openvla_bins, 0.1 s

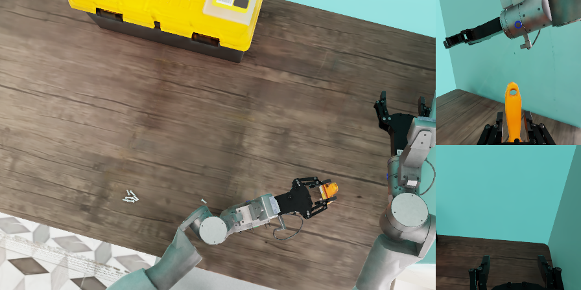R 378 -92 1113, 14 -87 47, 99 14 -3, 70. L 238 100 1174, 96 -29 -1, 28 94 -18, 30. Camera 1325, 0 -21 -98

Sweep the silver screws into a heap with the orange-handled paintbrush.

128 128 128 128 128 128 255 131 129 128 128 128 128 0
